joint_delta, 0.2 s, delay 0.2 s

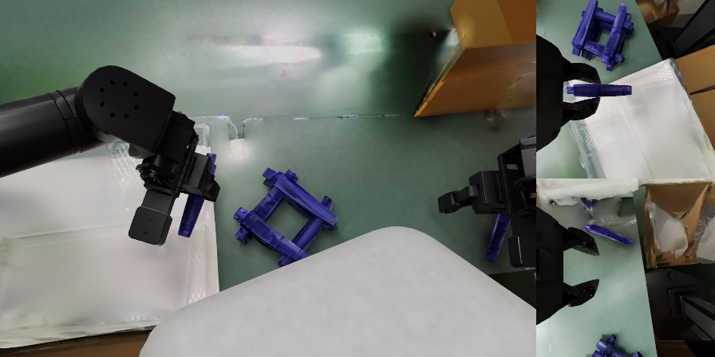R joints -72 -85 98 -113 43 -43 52, 278 -374 79, 1 1 -100, 15 99 1, 58. L joints 86 143 64 -98 -33 -43 -53, 374 127 97, 0 0 -100, 41 91 0, 33. Camera 144 21 869, 30 -4 -95, -13 -99 0

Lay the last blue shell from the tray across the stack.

R510444508545494512458501 L490603508516510481500467
